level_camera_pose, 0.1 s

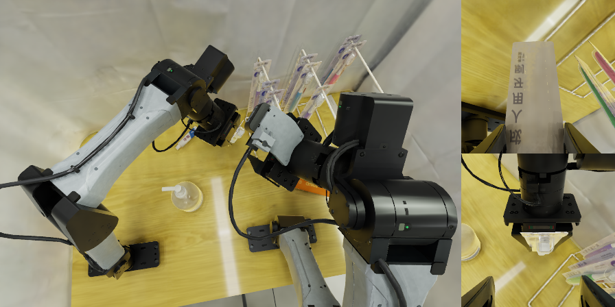R 50 377 147, -58 64 51, 51 -21 84, 60. L -2 527 225, 43 90 -4, 52 -21 83, 40. Camera 723, -1 95 32, 100 1 0
R513594287442564551551479584060 L500632306543590496552479583040

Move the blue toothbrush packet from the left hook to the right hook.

R513594287442564551551478584062 L500632306543590496552479583037
